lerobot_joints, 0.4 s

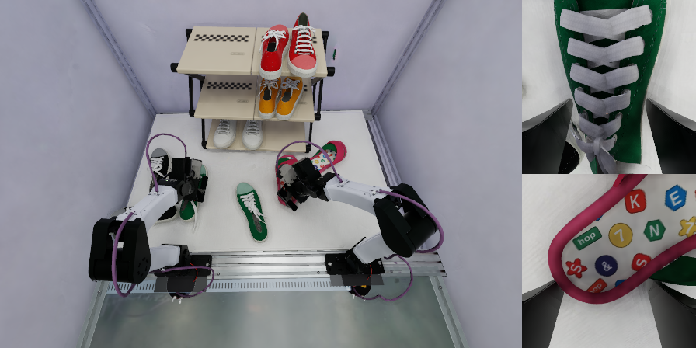R joints 34 89 45 -16 -8 -14, 257 -110 21, 32 39 -86, 78 -63 0, 87. L joints -4 75 36 -22 -8 7, 269 313 32, 49 10 -87, -13 -98 -18, 77. Camera -113 16 849, 50 1 -86, -1 -100 -1
{"right_j1.pos": 34.0, "right_j2.pos": 88.9, "right_j3.pos": 44.7, "right_j4.pos": -16.2, "right_j5.pos": -8.2, "right_j6.pos": -14.4, "right_grip.pos": 99, "left_j1.pos": -4.5, "left_j2.pos": 75.4, "left_j3.pos": 36.3, "left_j4.pos": -21.8, "left_j5.pos": -7.7, "left_j6.pos": 7.4, "left_grip.pos": 87}

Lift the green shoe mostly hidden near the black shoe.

{"right_j1.pos": 34.0, "right_j2.pos": 84.1, "right_j3.pos": 46.2, "right_j4.pos": -26.1, "right_j5.pos": -8.9, "right_j6.pos": -14.6, "right_grip.pos": 99, "left_j1.pos": -5.7, "left_j2.pos": 73.6, "left_j3.pos": 40.9, "left_j4.pos": -29.4, "left_j5.pos": -9.8, "left_j6.pos": 4.3, "left_grip.pos": 42}
